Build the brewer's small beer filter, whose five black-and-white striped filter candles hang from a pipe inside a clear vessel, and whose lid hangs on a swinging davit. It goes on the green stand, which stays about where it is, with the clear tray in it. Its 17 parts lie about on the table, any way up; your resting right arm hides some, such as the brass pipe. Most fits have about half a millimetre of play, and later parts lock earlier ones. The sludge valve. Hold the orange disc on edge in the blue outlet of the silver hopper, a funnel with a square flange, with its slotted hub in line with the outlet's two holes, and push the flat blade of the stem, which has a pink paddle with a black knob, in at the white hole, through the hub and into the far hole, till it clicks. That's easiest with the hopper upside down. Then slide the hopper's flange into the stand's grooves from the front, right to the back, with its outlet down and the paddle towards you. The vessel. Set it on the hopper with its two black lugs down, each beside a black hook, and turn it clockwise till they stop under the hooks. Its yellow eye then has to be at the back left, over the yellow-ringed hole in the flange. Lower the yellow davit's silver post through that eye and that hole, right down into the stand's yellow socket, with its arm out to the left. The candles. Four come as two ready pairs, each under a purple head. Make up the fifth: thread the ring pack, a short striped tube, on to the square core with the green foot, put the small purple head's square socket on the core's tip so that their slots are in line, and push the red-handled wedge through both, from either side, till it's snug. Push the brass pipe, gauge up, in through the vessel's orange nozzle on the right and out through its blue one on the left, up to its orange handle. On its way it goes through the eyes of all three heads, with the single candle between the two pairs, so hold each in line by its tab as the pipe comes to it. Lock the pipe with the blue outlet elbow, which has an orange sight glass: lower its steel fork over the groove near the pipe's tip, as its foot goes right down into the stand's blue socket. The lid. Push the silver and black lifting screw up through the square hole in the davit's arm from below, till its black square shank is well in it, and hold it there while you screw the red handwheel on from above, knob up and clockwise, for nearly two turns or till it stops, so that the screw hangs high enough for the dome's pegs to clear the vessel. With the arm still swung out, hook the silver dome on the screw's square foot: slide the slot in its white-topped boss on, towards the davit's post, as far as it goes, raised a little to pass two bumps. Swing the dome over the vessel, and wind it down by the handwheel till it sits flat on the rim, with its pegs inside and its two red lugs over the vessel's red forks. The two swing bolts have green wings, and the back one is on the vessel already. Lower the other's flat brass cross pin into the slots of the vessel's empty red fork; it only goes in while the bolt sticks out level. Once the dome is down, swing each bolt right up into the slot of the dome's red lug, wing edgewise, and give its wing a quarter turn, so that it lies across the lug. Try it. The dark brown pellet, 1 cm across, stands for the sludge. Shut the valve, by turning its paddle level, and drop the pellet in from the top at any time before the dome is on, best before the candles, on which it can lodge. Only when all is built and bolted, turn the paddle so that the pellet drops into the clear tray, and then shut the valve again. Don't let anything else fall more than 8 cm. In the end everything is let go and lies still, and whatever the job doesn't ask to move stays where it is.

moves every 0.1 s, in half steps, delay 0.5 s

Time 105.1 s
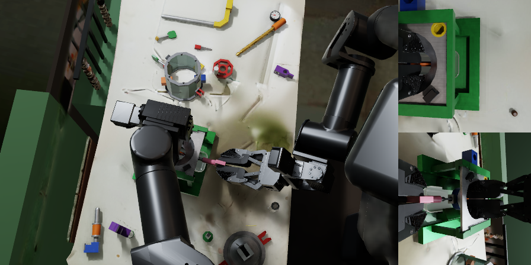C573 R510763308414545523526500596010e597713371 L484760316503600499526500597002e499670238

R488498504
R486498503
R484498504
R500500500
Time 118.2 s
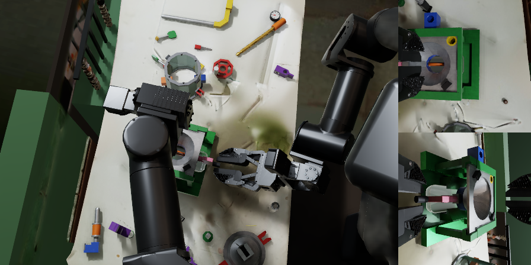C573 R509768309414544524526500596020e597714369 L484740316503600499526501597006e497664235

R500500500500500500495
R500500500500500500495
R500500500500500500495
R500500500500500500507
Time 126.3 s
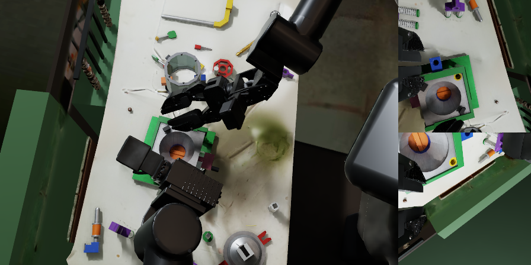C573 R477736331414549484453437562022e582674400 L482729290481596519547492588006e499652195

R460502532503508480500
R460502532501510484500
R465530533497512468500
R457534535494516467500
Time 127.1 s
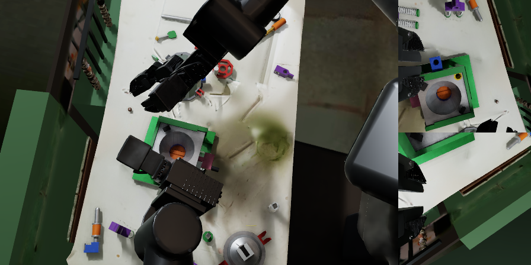C573 R460739343437577495438454563022e560668393 L483729290481596519547492588006e499652195

R493532517495510485500
R494536510491510482500
R491536513492510484500
R494530514494508488500
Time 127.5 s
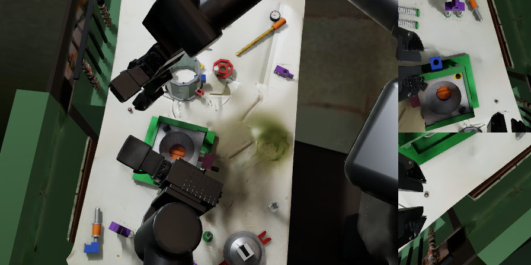C573 R454748347457590493436475573024e548666384 L483729290481596519547492588006e499652195

R496524513497506490500
R496518511498506492500 Le499490503
R497516508498504492500 Le499490503
R498516510497504495500
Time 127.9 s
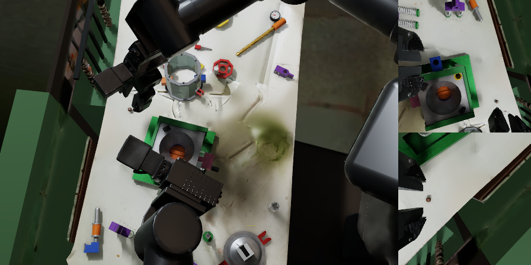C573 R453755348467594490438486577026e543667378 L483729290481596519547492588006e499652195

R497516508497504495500
R500516509496504493500
R499516507499504494500
R498508510
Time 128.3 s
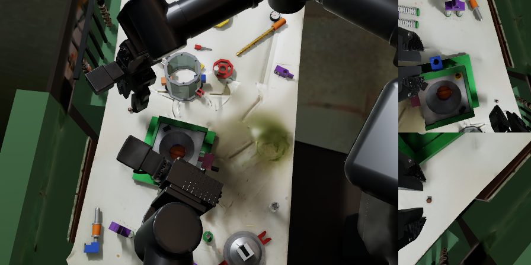C573 R452760349474596487441495581026e539667373 L483729290481596520547491588006e499651195

R500504504
R500502504
R500502504
R500502504
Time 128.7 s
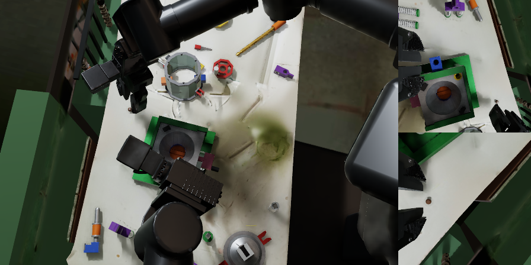C573 R452762349478596485442500582026e536668369 L483729290481596519547492588006e499650195

R502502504
R502502504
R500502504
R500502504
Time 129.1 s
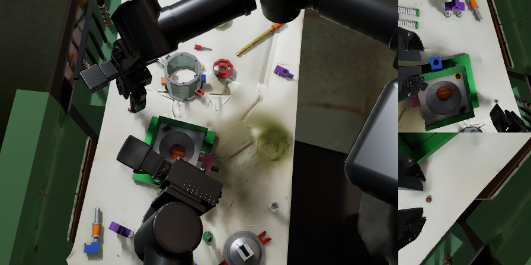C573 R451763350479597485443500582026e536668368 L483729290481596519547492588006e499650195

R500502504
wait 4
R499520498
R497536499
R504546498
R505540502
R504524500
R504520498499500498496
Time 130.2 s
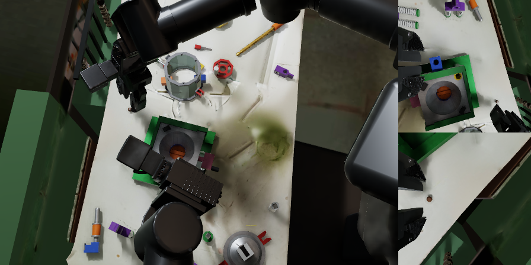C573 R451763350479597486443500582026e536668368 L483729290481596519547492588006e499650195

R501520497
R504522498
R502520499
R502520499
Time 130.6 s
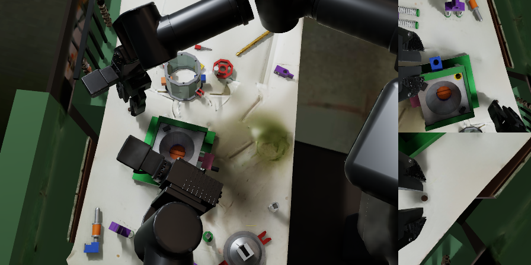C573 R450770350478597486443500582026e535671364 L483729290481596519547492588006e499650195

R502520499
R504516500
R504510500
R504506500
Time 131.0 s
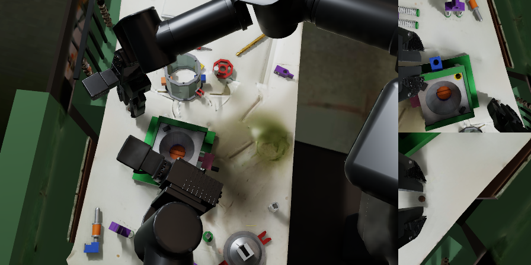C573 R450772349479597485443500582023e534672362 L483729290481596519547492588006e499650195

R504506500
R504506500
R504506500
R506506499
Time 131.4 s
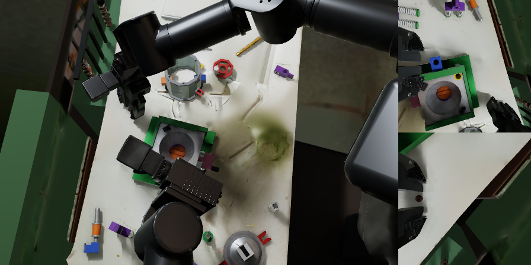C573 R449775349479597485443500582023e533674360 L483729290481596519547492588006e499650195

R506506499
R506506499
R504506500
R504506500
R504506500500500500477
R504506500500500500477
R507506496499500498485
R509508495499500498491
R509508495499500498491
R507508496499500498491
R507508496
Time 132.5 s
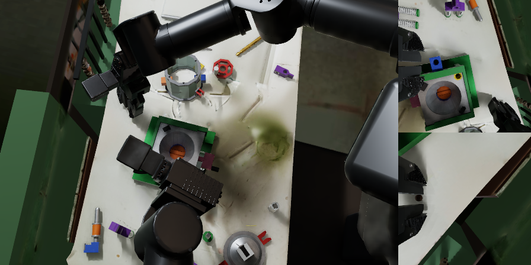C573 R449775350478596486443499582016e534674360 L483729290481596519547492588006e499650195

R507508496
R507508496
R507508496
R507508496
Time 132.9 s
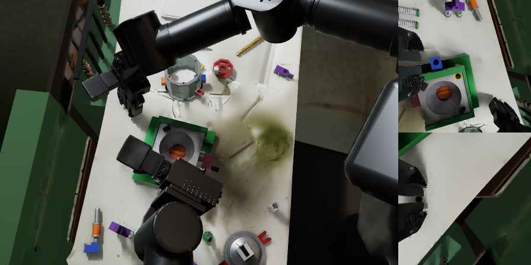C573 R449775350478596486443499582010e534673361 L483729290481596519547492588006e499650195

R507508496
R507508496
R507508496
R509478495 L499490480503504505500
R511448495499498498491 L497482463507510510500
R497448495 L494486467506506508500
R501444484496490505491 L493484465506506508500
R517440476495484503491 L496478457508510512500
R514428479496482505491 L491474446510510515500
R517428467493478504491 L495478455509508513500
R521432471493478504491 L495482460507506510500
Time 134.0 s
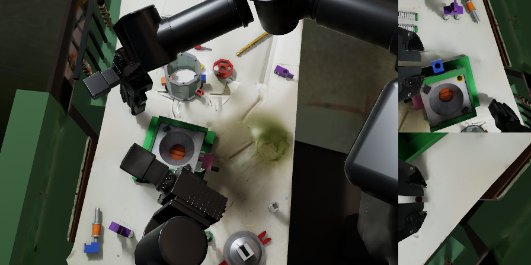C573 R451770350479597486443500582010e535671365 L483727286478595523551491586006e502650189

R523436475494480505491 L496482466506508508500
R522434473494478505491 L494488479504504507500
R525434469493476504491 L495494491
R522434473496478505491
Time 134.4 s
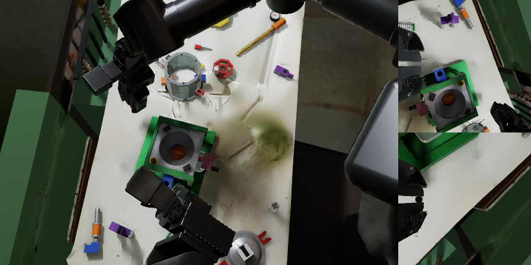C573 R454758346479596480434501575010e538665373 L482723278473591531558490581006e508649178

R526438471496480505491 L496500497
R530442467496478505491
R532446466497478504491
R540466459501482502491
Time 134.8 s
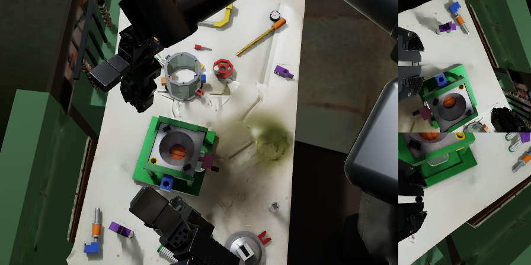C573 R458746341480594473425503566010e542659380 L482720272470589535561490578006e514649170

R547486451505484502491
R549496450504484500491
R542512454506490499491e492494493
R539530458508498498491e486504485
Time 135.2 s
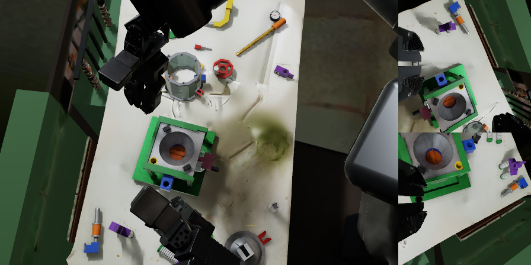C573 R464734335482593467416503554010e546653385 L482720272470589535561490578006e514649170

R544542458512498496491
R540550464510498497491
R534550465507498496491
R527544473505500497491
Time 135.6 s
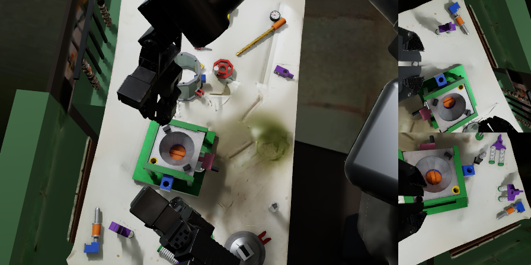C573 R474731326486593467410502543010e547651386 L482720272469588535561490578006e515649170

R515538481
R509534491
R504532495
R504522498e495500496
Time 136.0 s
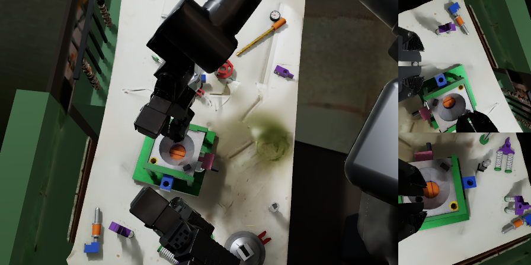C573 R481739318488596474409500542010e544654383 L482720272469588535561490578006e515649170

R502518499e495496496
R496514502
R496514502
R498516501
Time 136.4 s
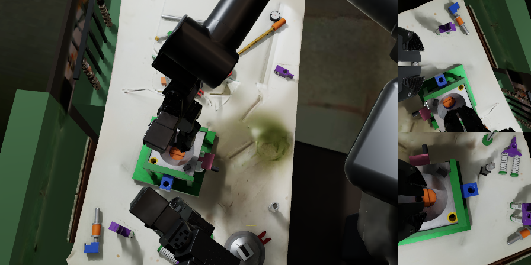C573 R484747315488596476409499542010e543658381 L482720272469588535561490578006e515649170

R502516499
R502516499
R500514500
R501510502
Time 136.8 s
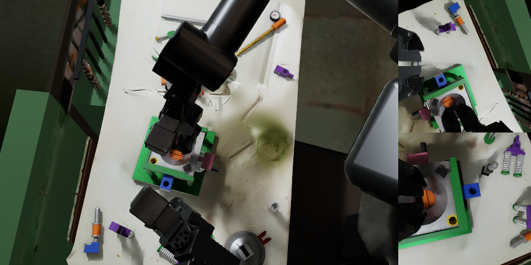C573 R484750315488596476409500542010e542659380 L482720272469588535561490578006e515649170

R500504500
hold
hold
R498502501502500499514
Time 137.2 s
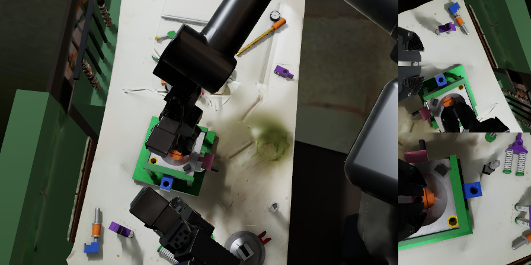C573 R484753315488596476409500542010e542660380 L482720272469588535561490578006e515649170

R498502501502500499506
hold
hold
hold
hold
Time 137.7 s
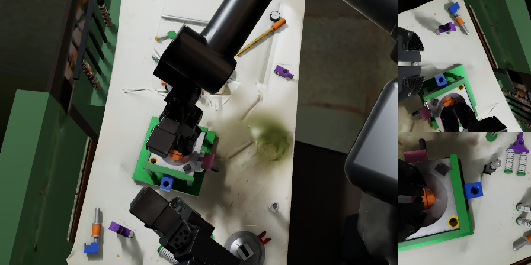C573 R484754315488596476409500542010e542660380 L482720272469588535561490578006e515649170

hold
hold
hold
hold
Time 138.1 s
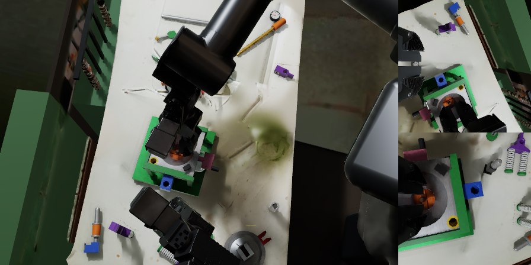C573 R484754315489597477409500542016e542660379 L482720272469588535561490578006e515649170

R501468502
R501436502
R502418530504510498500
R509422563508518494500
R507446575510520493500
R507464566510520493500e511454512
R512474563509520491500e509452509
R507484575511522495506
R509496576511524495506
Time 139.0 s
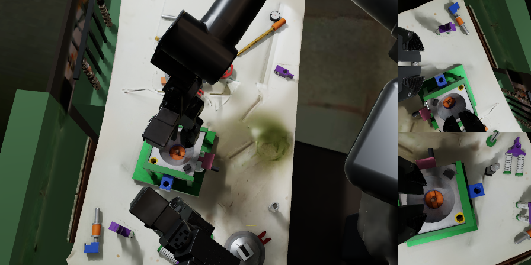C573 R486743320491598480412502547016e543654381 L482720272469588535561490578006e515649170

R512502563508522494500
R510508555506522495500e511474508
R511516553504520495500e511470508
R505516558508518498500
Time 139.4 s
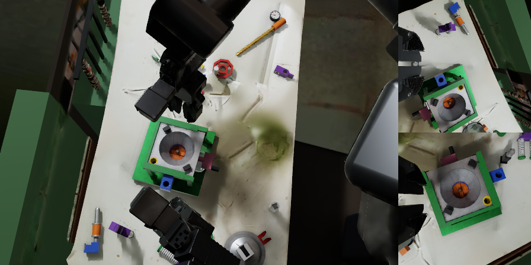C573 R488736332495599486418503557016e544647384 L482720272469588535561490578006e515649170

R508514543506516499500
R506512530504512498500
R508512525503510496500e502480499
R507510519501508497500e501474497
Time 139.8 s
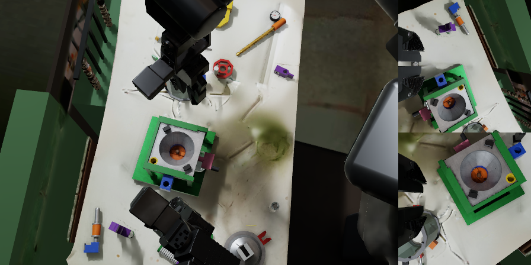C573 R491737346498600493430503571021e547644386 L482720272469588535561490578006e515649170

R500506522504506500500
R502506517502506499500
R503506514502506499500
R505506513502506499500e502484499
